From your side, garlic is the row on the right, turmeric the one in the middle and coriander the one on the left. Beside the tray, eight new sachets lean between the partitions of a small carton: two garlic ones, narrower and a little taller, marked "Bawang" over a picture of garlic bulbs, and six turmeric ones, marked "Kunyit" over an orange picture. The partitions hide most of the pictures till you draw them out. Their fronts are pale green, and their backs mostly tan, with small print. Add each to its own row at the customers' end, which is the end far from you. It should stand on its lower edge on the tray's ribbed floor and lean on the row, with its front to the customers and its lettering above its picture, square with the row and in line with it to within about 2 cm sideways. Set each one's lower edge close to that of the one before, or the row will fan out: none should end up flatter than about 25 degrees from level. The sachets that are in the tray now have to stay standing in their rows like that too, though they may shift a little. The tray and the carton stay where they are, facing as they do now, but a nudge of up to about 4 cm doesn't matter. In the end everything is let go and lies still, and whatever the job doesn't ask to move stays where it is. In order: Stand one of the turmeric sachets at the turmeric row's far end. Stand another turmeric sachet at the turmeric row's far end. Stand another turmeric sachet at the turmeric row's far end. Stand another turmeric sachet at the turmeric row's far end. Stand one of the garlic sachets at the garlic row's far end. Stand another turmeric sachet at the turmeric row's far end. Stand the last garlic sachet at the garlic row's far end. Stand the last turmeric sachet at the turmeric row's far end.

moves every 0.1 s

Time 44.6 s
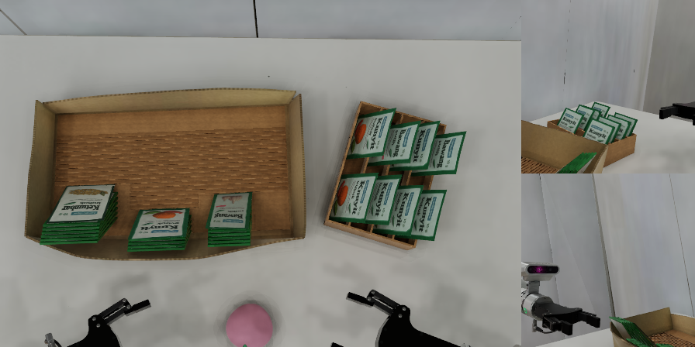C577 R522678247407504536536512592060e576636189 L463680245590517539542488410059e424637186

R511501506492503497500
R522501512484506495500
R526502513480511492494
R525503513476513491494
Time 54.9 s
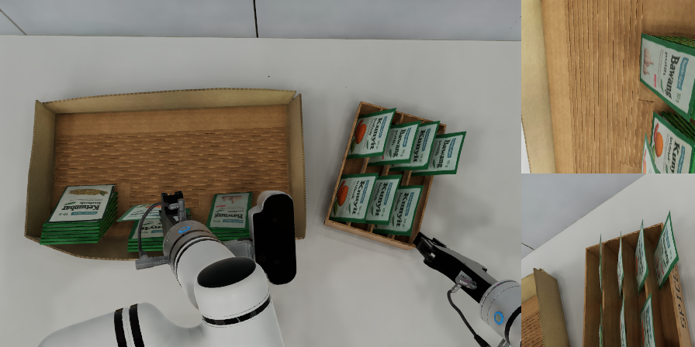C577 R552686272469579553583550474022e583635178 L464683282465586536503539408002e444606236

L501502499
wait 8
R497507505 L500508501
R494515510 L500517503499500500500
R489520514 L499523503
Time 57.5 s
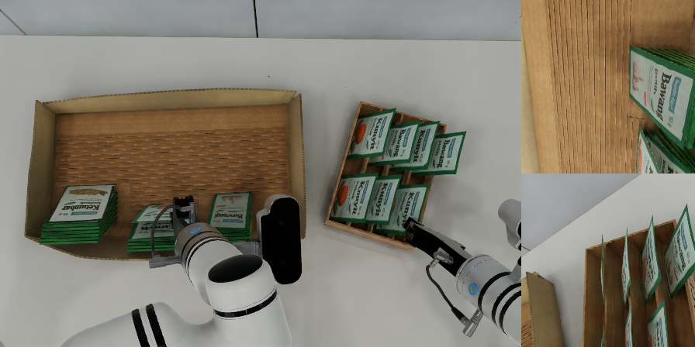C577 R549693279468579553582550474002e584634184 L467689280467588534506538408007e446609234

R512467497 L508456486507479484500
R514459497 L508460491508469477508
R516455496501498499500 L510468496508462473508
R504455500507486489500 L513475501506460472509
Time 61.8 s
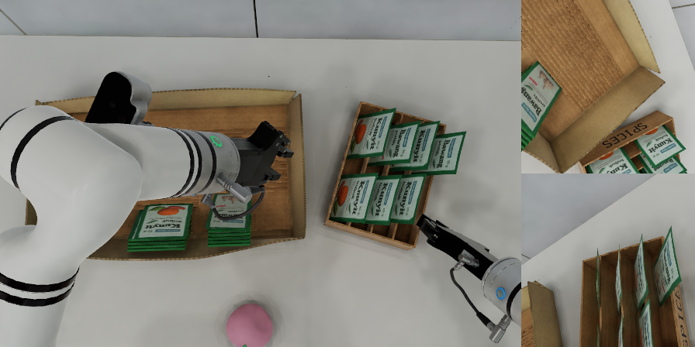C577 R553689279469579553583550474022e581635184 L503656292543588521550458576026e448609234

R489520514
R488521516
R489518514500499500494e502497512
R491514512500499500494e505496511
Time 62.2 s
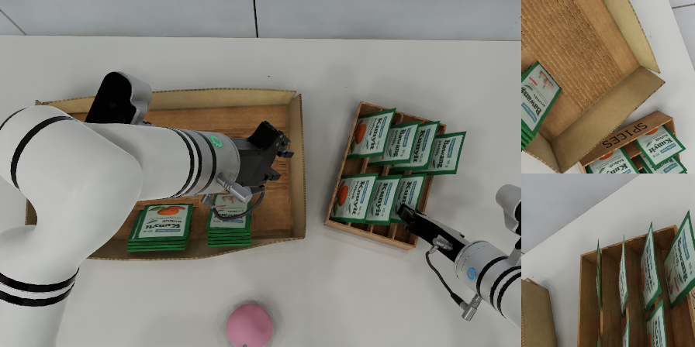C577 R549697284468579552583550474019e579635188 L503656292543588521550458576026e448609234

R499506508501500500489
R500501504501500500491
R499500501500500500492
R499500500500500500495e505498501
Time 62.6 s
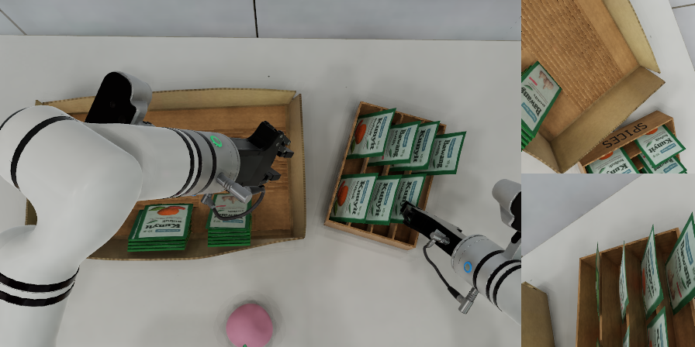C577 R549698286469579552583550474004e580635190 L503656292543588521550458576026e448609234

R499500500500500500495e505498501
R502499501
R502499501
hold
R501499501500500500504
R504490499
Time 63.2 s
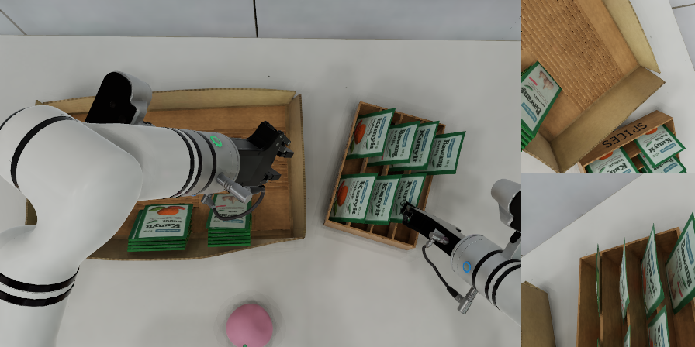C577 R549698285468579552582550474002e581634190 L503656292543588521550458576026e448609234

R506481498
R510471498
R512467497
R516459497
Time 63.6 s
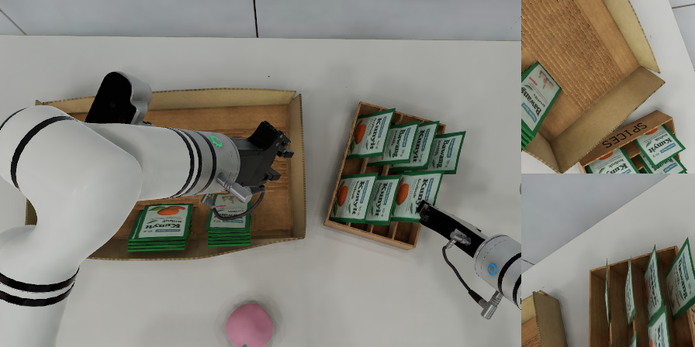C577 R552686284468579552582551473002e586632190 L503656292543588521550458576026e448609234

R517454496501498498500
R504454499507486489500
R490457500512475480500
R475472503514470478500
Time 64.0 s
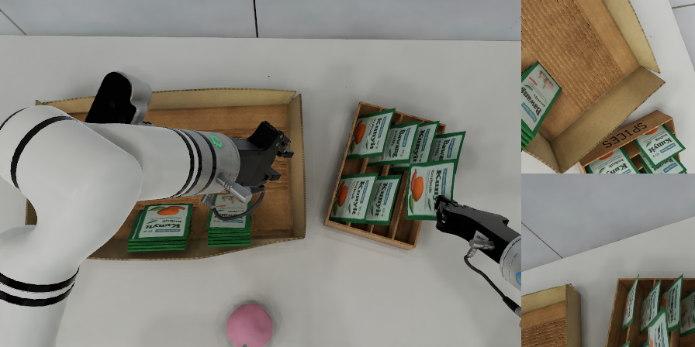C577 R551669283470579553594535500002e593626195 L503656292543588521550458576026e448609234

R469487507514470477500
R465496507513471477500e490497521
R465496509514470477500e488497522
R462498506513470477500
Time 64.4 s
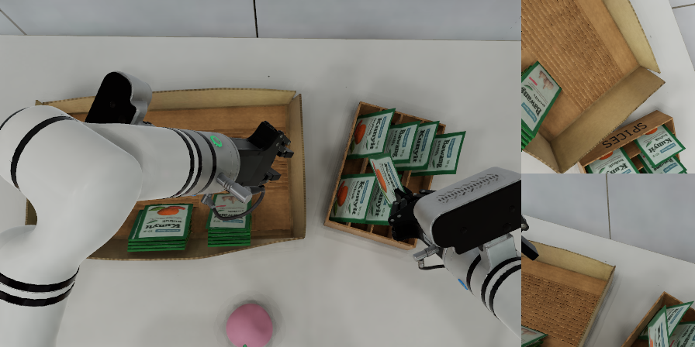C577 R538668286475580555589498545002e590623204 L503656292543588521550458576026e448609234

R462498507513471477500
R459497509513471478500
R456498509512471478500
R459497508508479484500
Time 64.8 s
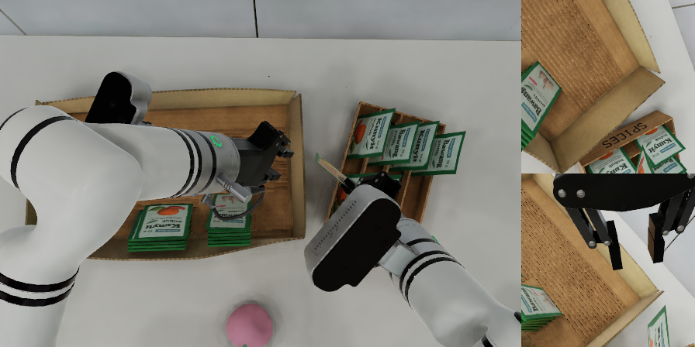C577 R522669289478579557558464573002e584619216 L503656292543588521550458576026e448609234

R464497507505487490500
R480498504503494495500e482501508
R492499500e492504500
hold
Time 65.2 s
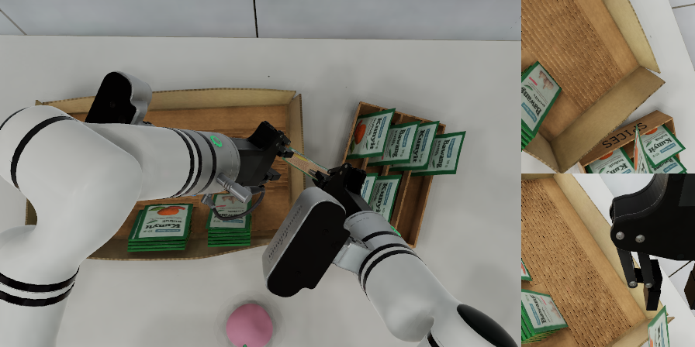C577 R516668291478578558550458576002e578618220 L503656292543588521550458576026e448609234

hold
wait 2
L505512502
L511524504
L513529503500501500494
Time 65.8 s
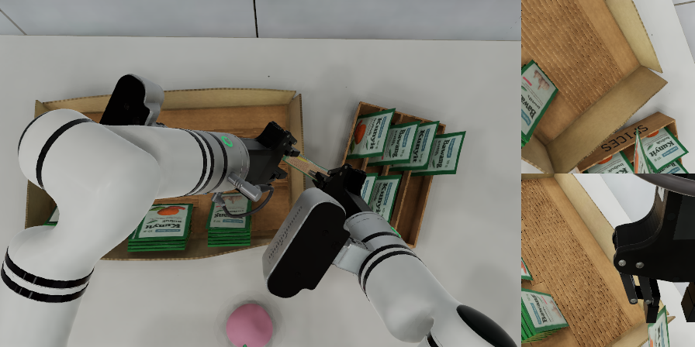C577 R516668291478578558550458576002e578619220 L505662294543588521550458576025e449610233

L512526504500501500494
L507515502500500500488
L504505500500500500488
L502501500500500500490e495498502
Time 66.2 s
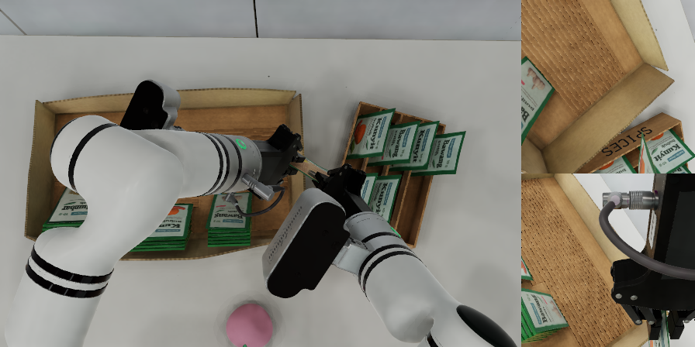C577 R516668291478578558550458576002e578619220 L508667295543588521550458576011e451611233

L501501499500500500493e495498502
L498500501500500500494
L498501500500500500495
hold
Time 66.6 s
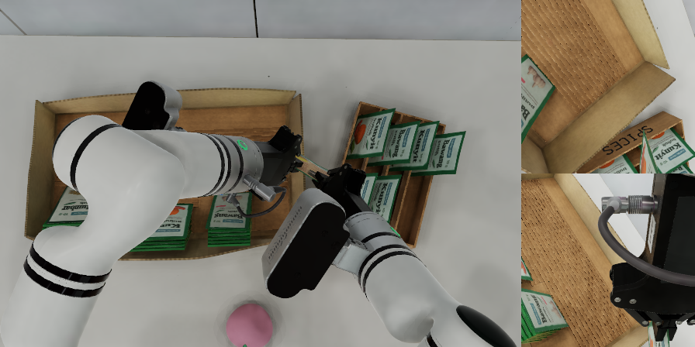C577 R516668291478578558550458576002e578619220 L508667295543588521549458576002e449610233

hold
hold
L500501500500500501504
R500500500500500500515
R500500500500500500515
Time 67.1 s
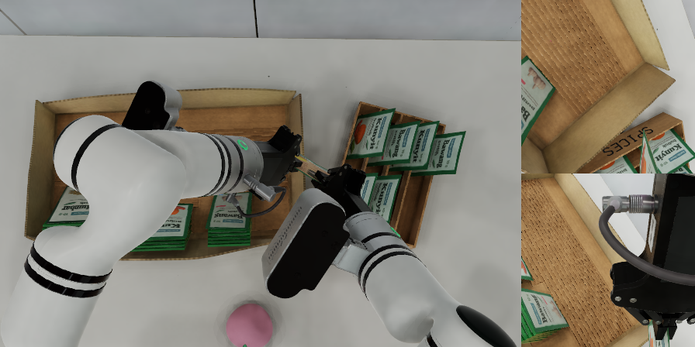C577 R516668291478578558550458576009e578619220 L508667295543588521550458576001e449610233

R500499500500500500511
R500498499
R503487492
R506477485 Le493497502
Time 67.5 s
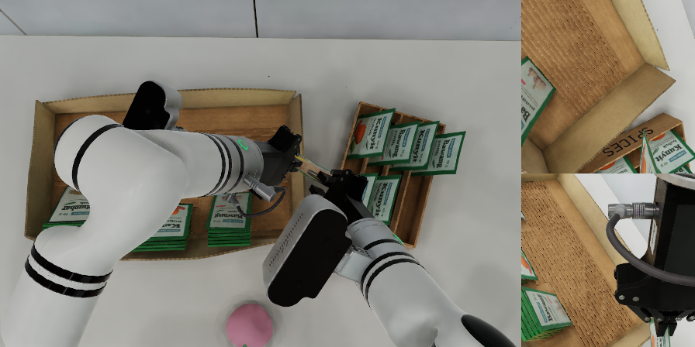C577 R516665288478579558550458576016e579619219 L508667294542588521550458576001e449610233

R521485482496512509507 L488500495503505503500e484502500
R534497480492523519507 L472498492506509506500
R538511483489529522500 L463501489511521515500
R533518486487531524500 L462502488516533523500
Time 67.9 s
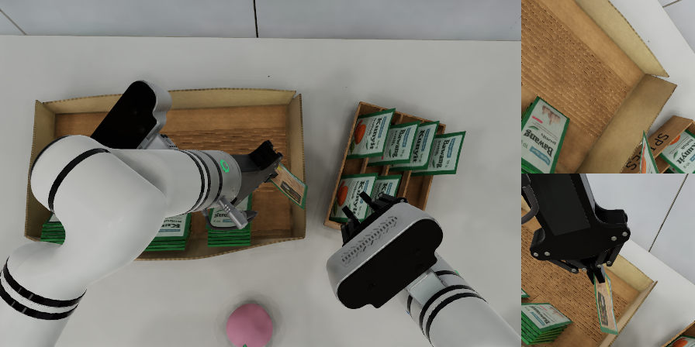C577 R528664280476579557581484557022e585624208 L498667291534591524573458554001e442612233

R527518488487531525500e498526455 L466500490516537526500
R526518488487531525500e493523457 L468500490514537527500
R523519488486531525500 L471499492511537528500
R524520490486531525500 L471499492509538529500
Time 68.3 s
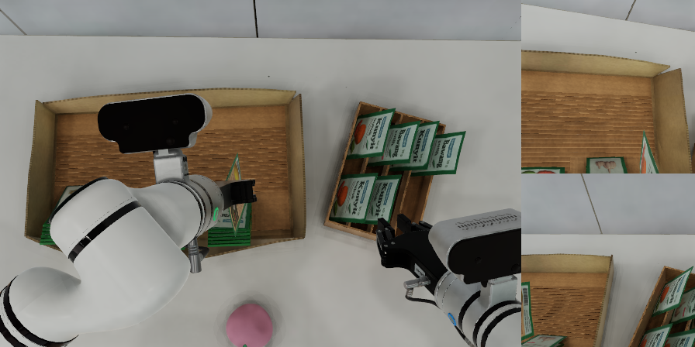C577 R539671276472579554596525514022e583633192 L486667287512595529599488496001e437609234

R524527494486531524500 L473497493507539529500
R523534496485531524500 L473499493504538529500
R510533503490520516500 L474500493501538529500
R499530510496509507500e499501499 L474501493499538530500
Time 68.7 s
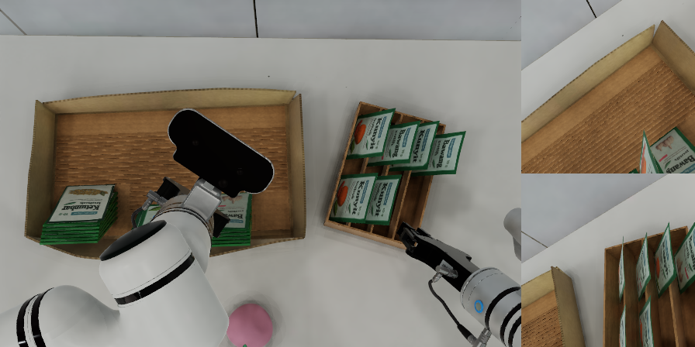C577 R545684276469579552584549476022e578636184 L475668284490593534576529442001e436603237

R495515509499503503500e507497503 L474505493496537530500e506494504
R503504505 L473509493494537531500e507497502
R503499503 L476521494491535530500
L479530496489534530500
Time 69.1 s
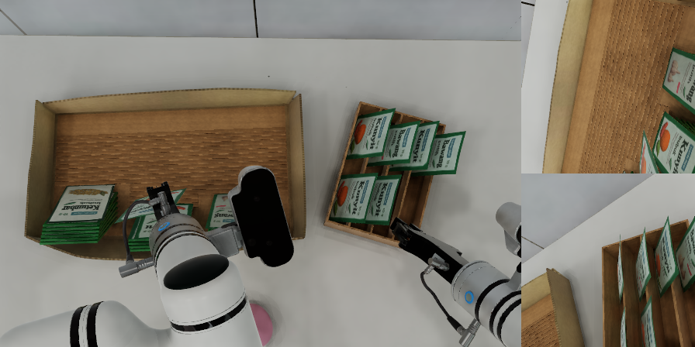C577 R544687277468579552582550474022e580635184 L464674282468587537516544411002e439602238

R501499501e511495501 L490532500494519516500
R501499501e513494501 L499532502499505503500
R504498503 L500519502
R503499503 L500507498
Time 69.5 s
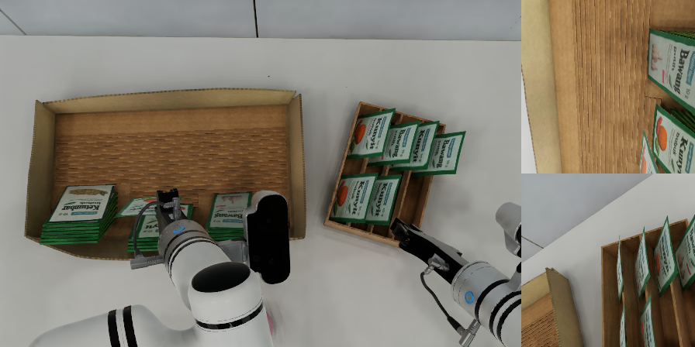C577 R545687277468579552582550474022e583634185 L463684283465585539502542409002e442605237

R501499502
R502499501
hold
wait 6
R497508506 L500509500
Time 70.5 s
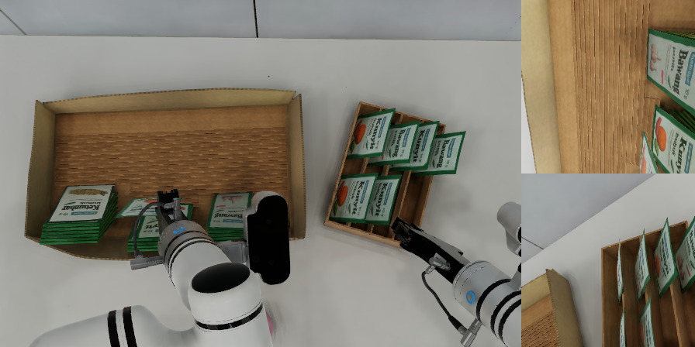C577 R545687278468579552583550474022e583634185 L463684283465585539502542409002e442605236

R493515510 L500517500
R489521513 L500523500
R487523515 L501525501
R489520513500499500494e497498512 L501520502
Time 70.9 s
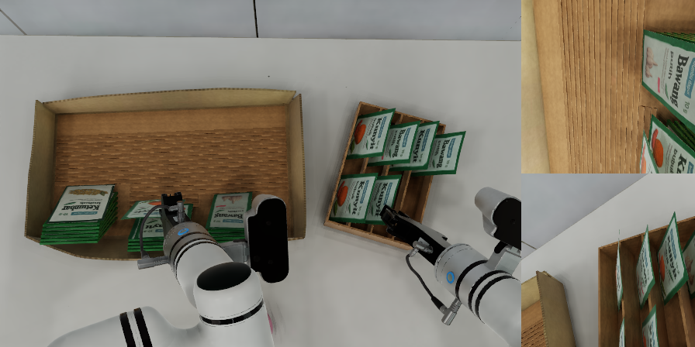C577 R542695283469579552583550474021e580635189 L462693283465585539503542409002e444609234

R490515510500499500494e501497511 L501515502
R497507507500500500489 L500509502500500500514
R499504502500500500490 L501505501500500500507
R499502500500500500492
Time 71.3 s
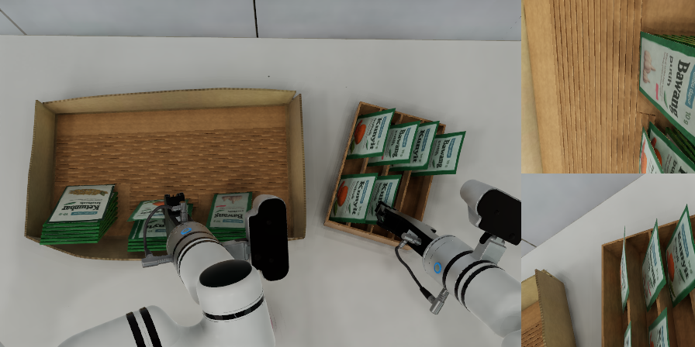C577 R540698285468579552583550475007e580634191 L462696284465585538503542409008e445610233

R500502499500500500495
Re504498501
hold
hold
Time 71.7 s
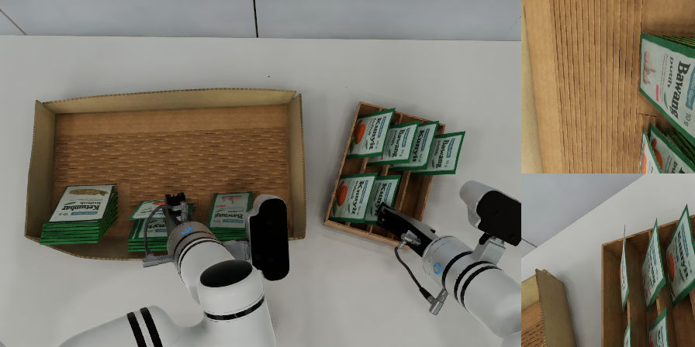C577 R540698285468579553583550475002e581634191 L463696284465585538503542409007e445610234

hold
hold
R504490499 L502487495
R507478498 L505475489
R511465499 L507462487504490492500
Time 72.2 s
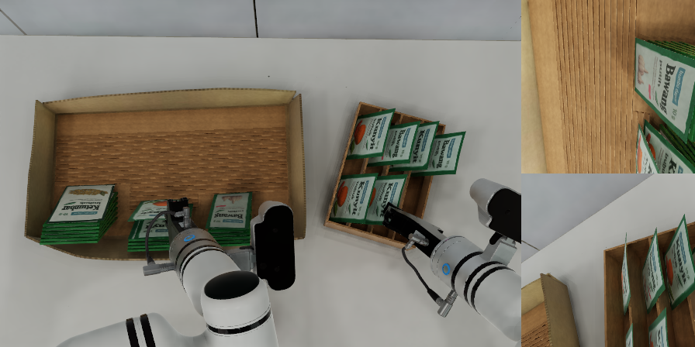C577 R542692285468579552583550474002e584632192 L465690281466586539506543410007e444609234

R513461497 L509454485507480483500
R516453497503495496500 L510459490508470476508
R517447497505491493500 L511467495508463471508
R501456501511480484500 L514474500505461469510
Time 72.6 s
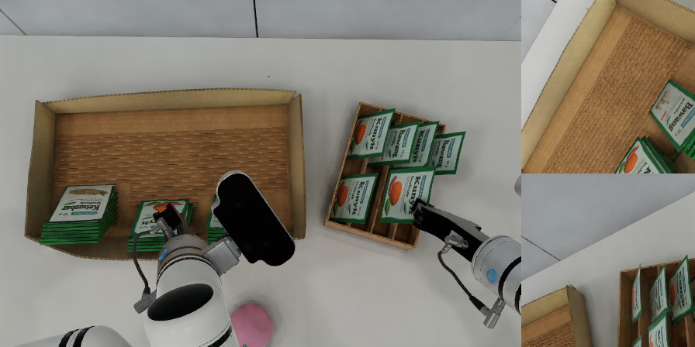C577 R547674283469579553589544486002e592627195 L472674277484592536560538430014e436608235

R483469504515470477500e506486523 L516478503503461470506
R471482506515467475500e496490527 L518482506501460470507
R470491509515468475500 L521485507498461470505e504515491
R468496508514468474500 L522487509495460470507e509513492
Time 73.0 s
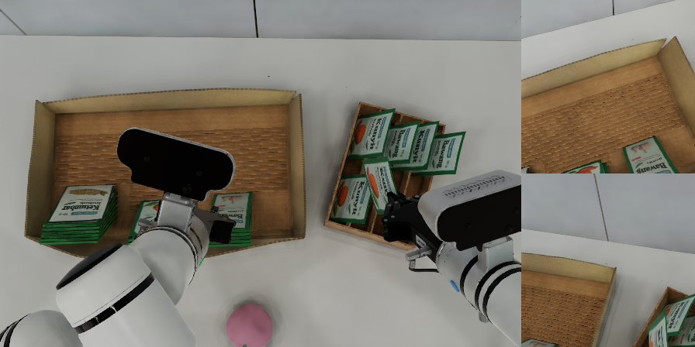C577 R536668285473579554593507536002e592622205 L480665280506594532598501480022e436612232

R469496510515468475500 L523489509492460470505
R466497510514468474500 L525490511489460471500
R465498511513469474500e477489531 L526491512487460472500
R462497511511475480500e472493527 L530489515485462473500
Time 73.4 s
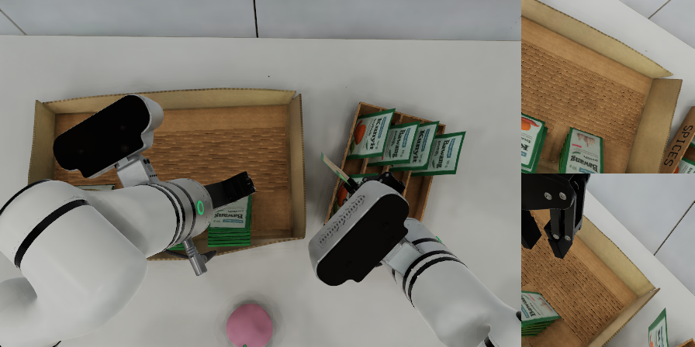C577 R523668289478579557562466571002e586617217 L491661285528593525583464542026e441614231

R461499507507482486500 L533488518483463473500
R476498504504490493500 L533487518486472480500
R489497501501496499500 L531488517490482486500
L519491510496492493500
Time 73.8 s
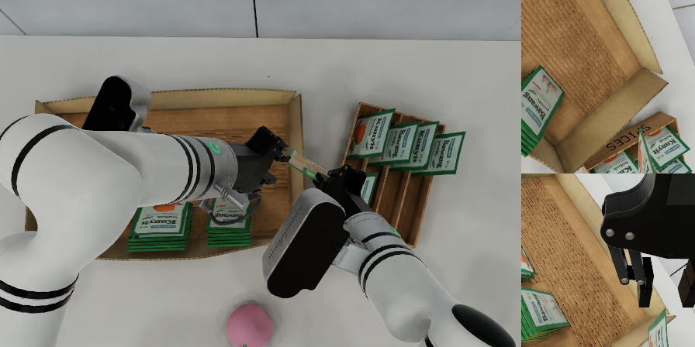C577 R516668290478579558549458576002e580615222 L502657292542588521551458575026e447610233

L506496503
Le496498502
Le495498502
L498499501
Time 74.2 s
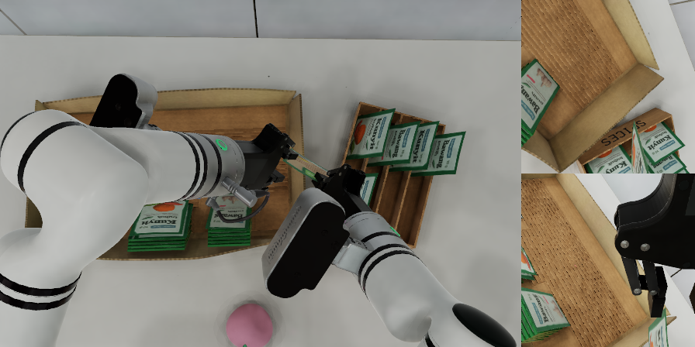C577 R515668290478579558549458576002e580615222 L504656292543588521550458575026e447609234

L498500501
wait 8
L504512502
L508525505
L510529503499500500494
